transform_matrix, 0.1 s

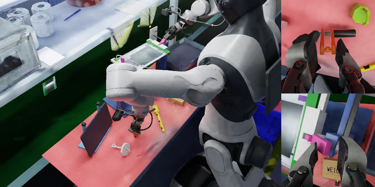R 467 -148 339, 54 41 -74, 24 -91 -33, 27. L 280 297 75, 15 5 -99, 43 -90 2, 21. Camera -311 890 1140, 49 -52 -69, -73 -69 0
right matrix: 0.808 0.243 0.537 0.467 0.000 -0.911 0.412 -0.148 0.589 -0.333 -0.736 0.339; gripper: 0.027
left matrix: 0.888 0.434 0.154 0.280 0.432 -0.901 0.048 0.297 0.159 0.024 -0.987 0.075; gripper: 0.021

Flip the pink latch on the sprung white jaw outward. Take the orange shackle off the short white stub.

right matrix: 0.811 0.238 0.534 0.467 -0.001 -0.913 0.408 -0.149 0.585 -0.331 -0.740 0.337; gripper: 0.026
left matrix: 0.866 0.477 0.152 0.278 0.472 -0.879 0.067 0.309 0.166 0.014 -0.986 0.073; gripper: 0.005
